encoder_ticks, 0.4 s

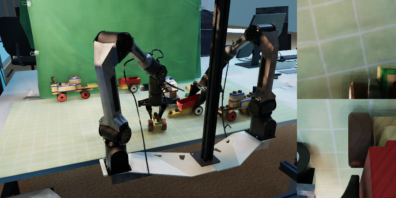R joints 7 92 -48 44 54 67, 260 -145 75, 0 54 -84, -100 -3 -2, 72. L joints -56 85 -45 14 42 -54, 191 85 60, 25 -9 -96, -21 -98 4, 31. Camera -689 424 499, 88 -31 -36, -33 -94 0
2131,3094,1499,2546,2663,2813,72,1414,3016,1532,2209,2531,1438,31

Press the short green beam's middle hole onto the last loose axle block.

2218,3063,1361,2405,2743,3035,78,1414,3016,1532,2209,2531,1438,19
